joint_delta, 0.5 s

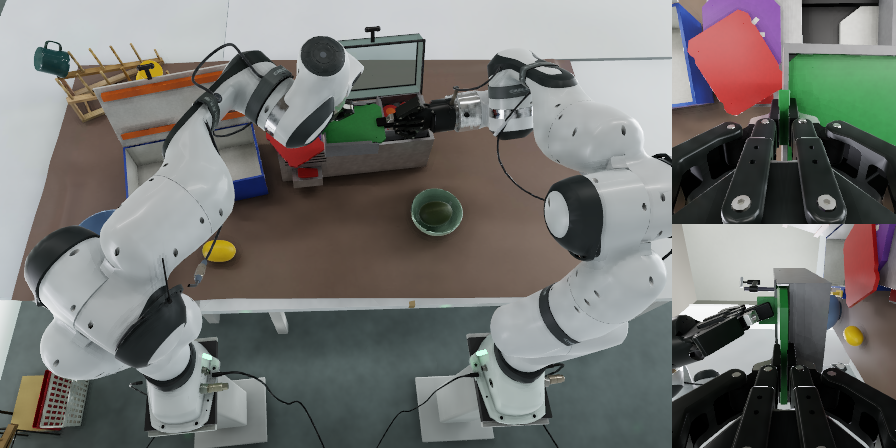R joints 3 2 2 -130 88 91 -44, 464 -94 279, -11 99 -4, 3 -4 -100, 7. L joints 16 -18 -58 -114 0 121 -45, 454 40 302, 37 2 -93, 9 -100 1, 9. Camera -230 27 1163, 44 -1 -90, -2 -100 0

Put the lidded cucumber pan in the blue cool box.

R503509503510506498505517 L499500501498498503501491
